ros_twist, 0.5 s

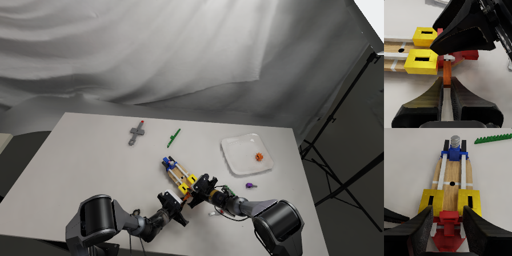R 301 -33 64, 50 63 -60, 79 -62 1, 39. L 241 6 39, 68 -50 -53, -62 -78 -5, 10. Camera -70 -37 919, 64 3 -77, 9 -100 3

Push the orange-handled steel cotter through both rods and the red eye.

right_twist: {linear: {x: 0.000, y: 0.000, z: -0.001}, angular: {x: -0.01, y: -0.01, z: 0.02}}
right_gripper: {position: 0.040}
left_twist: {linear: {x: 0.000, y: 0.000, z: 0.000}, angular: {x: 0.00, y: 0.00, z: 0.00}}
left_gripper: {position: 0.000}
